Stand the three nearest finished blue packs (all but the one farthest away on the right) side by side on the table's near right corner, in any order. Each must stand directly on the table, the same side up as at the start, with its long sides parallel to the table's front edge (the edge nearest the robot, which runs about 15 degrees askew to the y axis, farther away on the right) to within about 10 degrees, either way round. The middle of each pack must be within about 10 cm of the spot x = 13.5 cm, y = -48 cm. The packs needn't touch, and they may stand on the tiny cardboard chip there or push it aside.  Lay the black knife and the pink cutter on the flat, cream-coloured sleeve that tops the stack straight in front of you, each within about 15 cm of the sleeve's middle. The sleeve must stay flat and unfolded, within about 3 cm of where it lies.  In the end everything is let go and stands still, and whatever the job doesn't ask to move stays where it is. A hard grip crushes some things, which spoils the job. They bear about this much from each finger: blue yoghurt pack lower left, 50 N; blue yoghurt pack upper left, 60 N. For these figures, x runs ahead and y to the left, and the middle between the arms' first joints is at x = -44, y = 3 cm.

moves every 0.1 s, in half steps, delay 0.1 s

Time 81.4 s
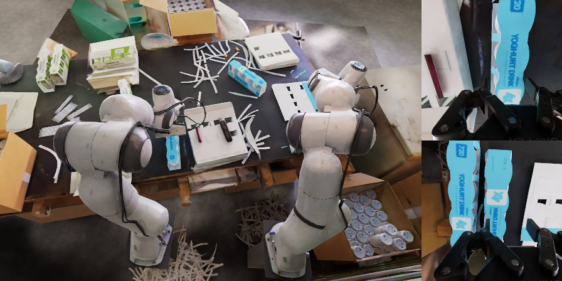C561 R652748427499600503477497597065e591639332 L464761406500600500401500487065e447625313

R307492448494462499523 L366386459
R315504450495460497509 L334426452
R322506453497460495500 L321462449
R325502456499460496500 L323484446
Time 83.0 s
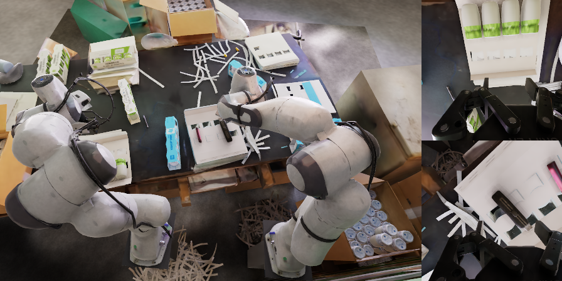C561 R535743409496600501410496543087e580628308 L373733390499600504401500486065e433624293

R325518495498456490500 L494512499491502498500
R321518496498456490500 L502512498493502495500
R321520498498458490500 L503510497493502495500
R320520498498458492500 L505508497495500495500
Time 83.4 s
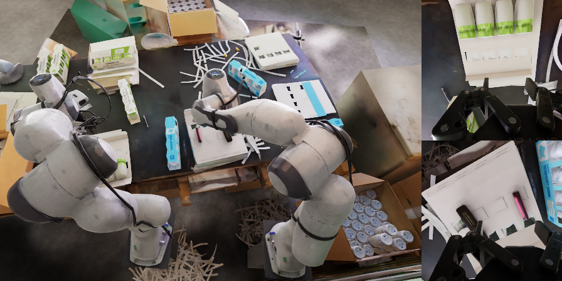C561 R508743406496600500402496520087e569633310 L371734391498600502401498487065e432624296

R320530500498458492500 L504508499
R320538498500456492500 L502506502
R336566501500464492500 L500504502
R351588502500470492500
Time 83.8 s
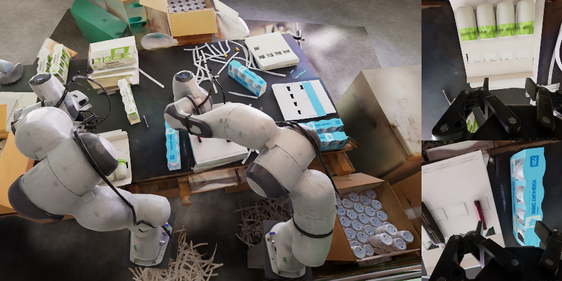C561 R480744403496600500400496498087e555641314 L371735390500600500401500487065e432624297

R399602507498482492500
R441606513498490492500
R477578517498496492500
R494546518
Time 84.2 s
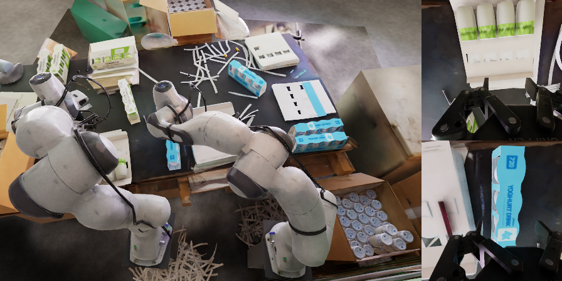C561 R464756401498600500401498487087e545652318 L371735391500600500401500487065e432624298

R499520515
R501510512
R502510508
R503514505
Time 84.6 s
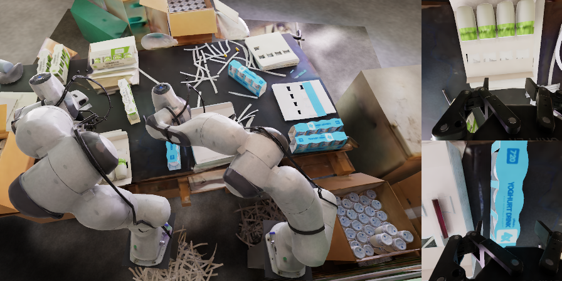C561 R463758403499600501401499487087e542655319 L371735391500600500401500487065e432624298

R502514502
R500512500
R498508500
hold
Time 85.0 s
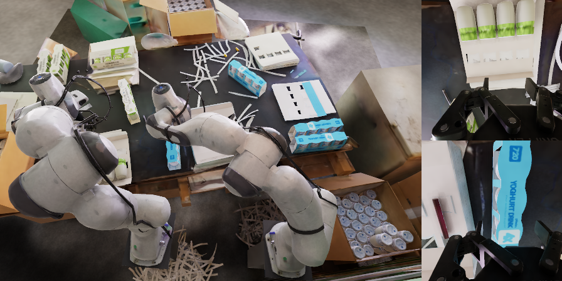C561 R464760403500600500401500487087e542656320 L371735391500600500401500487065e432624298

hold
R502496498
R502496498
R502498498
